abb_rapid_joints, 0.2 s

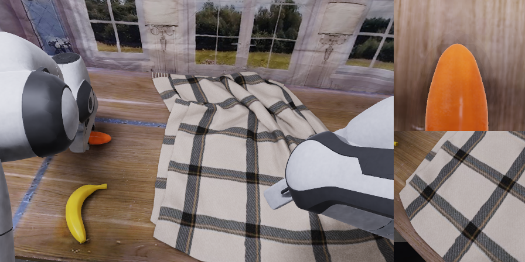R joints 28 -22 -15 -161 23 152 4, 389 -133 252, 17 32 -93, 60 -78 -16, 64. L joints 13 49 0 -93 0 142 142, 664 399 31, 0 0 -100, -100 -10 0, 64. Camera 20 38 794, 68 4 -73, 9 -100 3
T_ROB_R: MoveAbsJ [27.7,-22.5,-14.6,-160.8,22.8,151.9,3.6], vmax, fine, tool0;
T_ROB_R: g_MoveTo 64.4;
T_ROB_L: MoveAbsJ [12.8,48.6,0.0,-93.5,0.2,142.1,142.0], vmax, fine, tool0;
T_ROB_L: g_MoveTo 64.0;

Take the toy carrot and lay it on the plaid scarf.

T_ROB_R: g_MoveTo 65.8;
T_ROB_L: MoveAbsJ [12.7,49.7,0.0,-92.9,0.3,142.8,141.8], vmax, fine, tool0;
T_ROB_L: g_MoveTo 66.1;
